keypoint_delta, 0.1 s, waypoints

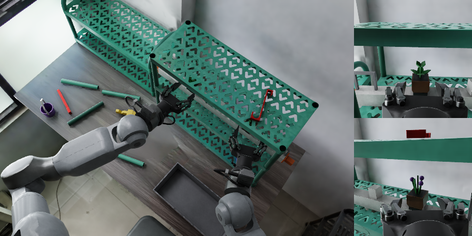R 246 1004 437, 27 26 93, 96 0 -28, 77. L 42 1000 598, 62 25 74, 77 0 -64, 64. Camera 1320, 0 90 43, 100 0 0

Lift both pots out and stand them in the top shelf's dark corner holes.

R501501513503502498494500502 L509504508497500505503500498
